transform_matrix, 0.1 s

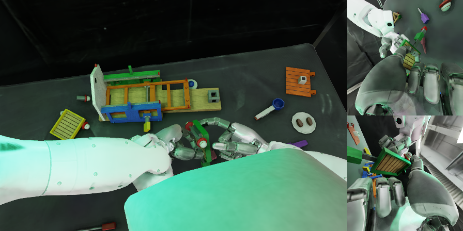R 366 -66 156, -2 97 25, -80 -16 58, 87, tips -60 -46 199, -60 -151 200, -25 -78 97, -5 -81 92, 14 -86 82. L 350 -37 124, -25 -65 -71, 82 25 -52, 23, tips -46 78 195, -45 111 195, -27 76 99, -5 78 94, 13 84 84. Camera 159 60 799, 41 -7 -91, -17 -98 0
right matrix: -0.600 -0.800 -0.021 0.366 0.186 -0.165 0.969 -0.066 -0.778 0.577 0.248 0.156; gripper: 0.087; thumb: -0.060 -0.046 0.199; index: -0.060 -0.151 0.200; middle: -0.025 -0.078 0.097; ring: -0.005 -0.081 0.092; little: 0.014 -0.086 0.082
left matrix: -0.513 0.821 -0.251 0.350 0.715 0.247 -0.654 -0.037 -0.474 -0.515 -0.714 0.124; gripper: 0.023; thumb: -0.046 0.078 0.195; index: -0.045 0.111 0.195; middle: -0.027 0.076 0.099; ring: -0.005 0.078 0.094; little: 0.013 0.084 0.084

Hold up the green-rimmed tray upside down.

right matrix: -0.602 -0.798 -0.020 0.365 0.186 -0.164 0.969 -0.060 -0.777 0.579 0.247 0.154; gripper: 0.090
left matrix: -0.512 0.821 -0.252 0.350 0.716 0.245 -0.654 -0.037 -0.475 -0.515 -0.713 0.124; gripper: 0.008; index: -0.046 0.111 0.195
